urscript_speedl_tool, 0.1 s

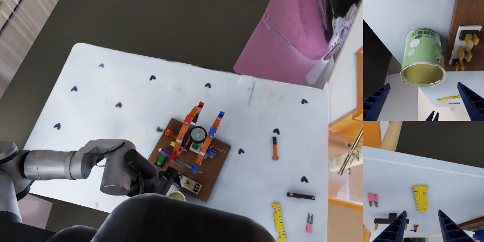R 347 850 -108, -3 87 50, -100 -1 -4, 46. L -33 805 44, 37 90 -20, 48 0 88, 98. Camera 915, 0 93 37, 100 0 0

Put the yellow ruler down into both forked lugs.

speedl(in_tool([0.017, -0.001, 0.086, 0.00, 0.00, 0.00]), a=5) # right
rq_move(141) # right
speedl(in_tool([0.009, 0.012, 0.096, 0.00, 0.00, 0.00]), a=5) # left
rq_move(10) # left
